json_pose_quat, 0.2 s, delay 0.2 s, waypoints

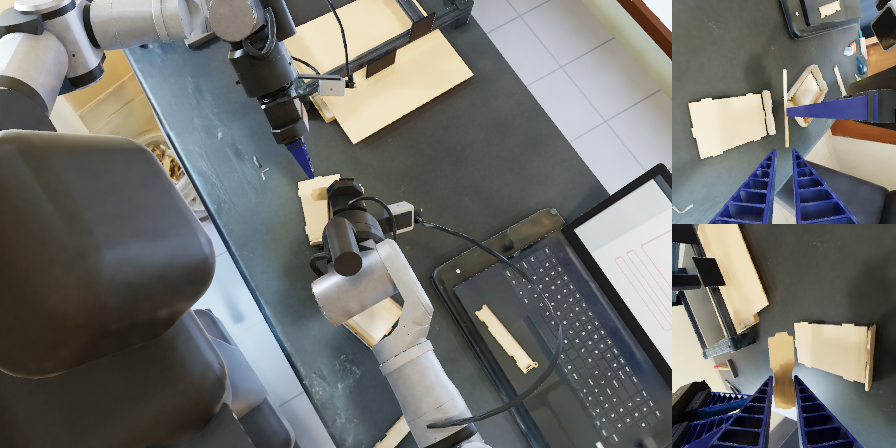R 355 55 126, 36 59 -72, -39 -61 -69, 23. L 340 110 147, -3 -75 -66, -35 -61 71, 17. Camera 159 -212 1043, 17 24 -96, 81 -59 0
{"right": {"position": [0.355, 0.055, 0.126], "rotation": [0.361, -0.892, 0.256, -0.098], "gripper": 0.023}, "left": {"position": [0.340, 0.110, 0.147], "rotation": [0.405, 0.896, -0.170, 0.059], "gripper": 0.017}}

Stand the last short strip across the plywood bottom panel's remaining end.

{"right": {"position": [0.358, 0.063, 0.127], "rotation": [0.367, -0.891, 0.245, -0.101], "gripper": 0.017}, "left": {"position": [0.340, 0.109, 0.148], "rotation": [0.405, 0.896, -0.169, 0.059], "gripper": 0.016}}
